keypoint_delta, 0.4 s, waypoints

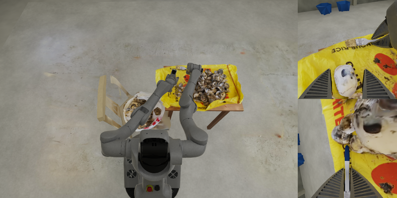R 360 1253 974, 6 79 61, -17 61 -78, 12. L 207 1226 869, 22 68 70, 94 4 -33, 77. Camera 1285, -1 89 46, 100 1 0

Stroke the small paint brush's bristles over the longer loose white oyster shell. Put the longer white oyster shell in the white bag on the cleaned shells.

R500500500499507490503493509 L505510503483503508488500494
